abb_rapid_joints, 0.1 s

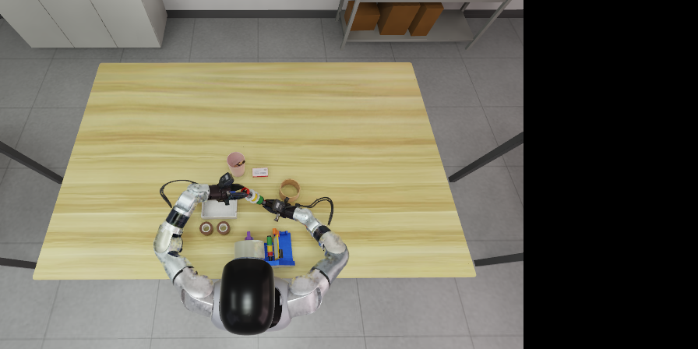R joints -51 -48 81 26 53 -24 27, 335 -46 78, 41 83 -39, -91 36 -19, 20. L joints -62 52 -38 13 -64 49 -46, 343 38 204, 22 -86 -46, 85 40 -35, 34. Camera 14 -26 1101, 40 0 -92, 0 -100 0
T_ROB_R: MoveAbsJ [-50.9,-48.4,81.1,26.3,53.4,-24.1,26.6], vmax, fine, tool0;
T_ROB_R: g_MoveTo 19.7;
T_ROB_L: MoveAbsJ [-62.5,51.8,-38.4,13.2,-63.9,49.4,-45.8], vmax, fine, tool0;
T_ROB_L: g_MoveTo 33.8;

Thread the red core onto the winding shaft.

T_ROB_R: g_MoveTo 0.0;
T_ROB_L: MoveAbsJ [-61.1,50.3,-38.8,12.8,-63.5,48.3,-44.3], vmax, fine, tool0;
T_ROB_L: g_MoveTo 26.9;
